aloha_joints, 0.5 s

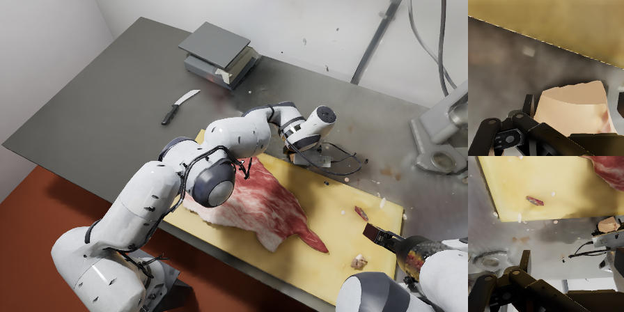R joints -6 -62 -5 -160 0 126 -10, 352 -311 408, 48 0 -88, 1 100 1, 87. L joints -14 62 -20 -65 28 125 -63, 698 -62 15, 6 7 -100, -38 92 5, 88. Camera 101 -40 988, 43 21 -88, 44 -90 0
[-0.237, 1.078, -0.344, -1.140, 0.482, 2.175, -1.106, 1.00, -0.098, -1.080, -0.079, -2.785, -0.004, 2.200, -0.171, 1.00]

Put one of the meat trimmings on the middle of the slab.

[-0.244, 1.104, -0.338, -1.113, 0.483, 2.178, -1.103, 0.55, -0.098, -1.080, -0.079, -2.785, -0.004, 2.200, -0.171, 1.00]
